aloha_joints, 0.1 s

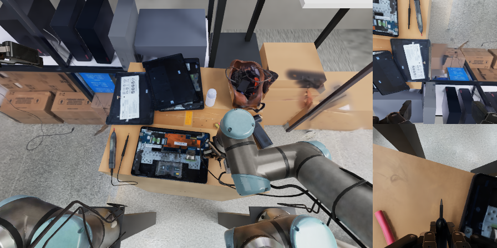R joints 101 -102 147 -135 -90 3, 256 -122 43, 0 -1 -100, -14 99 -1, 19. L joints 73 -127 112 -103 -81 -16, 375 372 420, 48 2 -88, -1 100 2, 88. Camera 76 0 759, 40 0 -92, 0 -100 0
[1.270, -2.211, 1.963, -1.802, -1.408, -0.272, 1.00, 1.762, -1.786, 2.572, -2.355, -1.576, 0.046, 0.21]

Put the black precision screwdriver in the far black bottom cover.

[1.270, -2.211, 1.963, -1.802, -1.408, -0.272, 1.00, 1.762, -1.859, 2.533, -2.247, -1.576, 0.046, 0.00]
